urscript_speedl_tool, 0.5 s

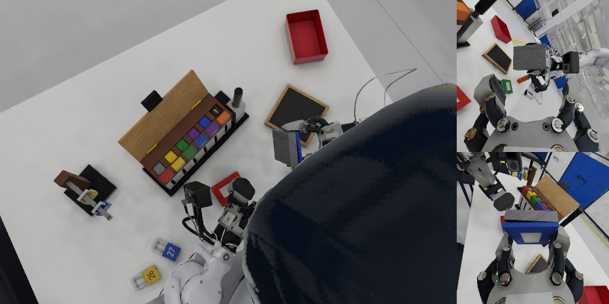R 123 852 178, -97 19 -11, -18 -35 92, 71. L 66 838 98, 55 0 84, 42 -87 -27, 106. Camera 1023, 0 98 19, 100 0 0

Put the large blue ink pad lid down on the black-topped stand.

speedl(in_tool([0.029, -0.013, 0.027, -0.05, 0.21, 0.01]), a=5) # right
rq_move(185) # right
speedl(in_tool([-0.001, 0.000, -0.001, 0.00, 0.00, 0.00]), a=5) # left
rq_move(0) # left
